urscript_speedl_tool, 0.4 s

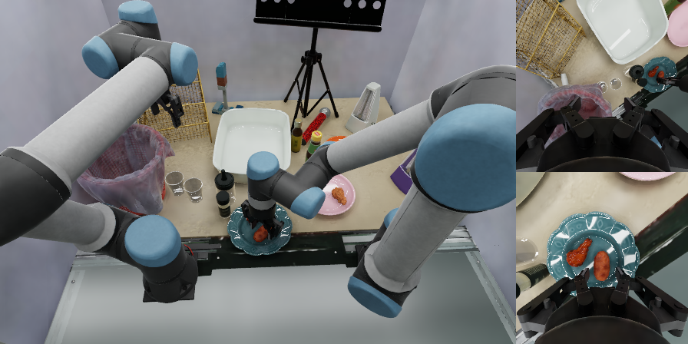R 6 826 504, 0 100 0, 80 0 -60, 55. L -265 563 710, 0 100 -1, 78 0 -63, 85. Camera 867, -1 75 67, 100 1 0

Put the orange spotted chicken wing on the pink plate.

speedl(in_tool([0.000, -0.003, 0.019, 0.00, 0.00, 0.00]), a=5) # right
rq_move(111) # right
speedl(in_tool([0.000, 0.000, 0.000, 0.00, 0.00, 0.00]), a=5) # left
rq_move(0) # left
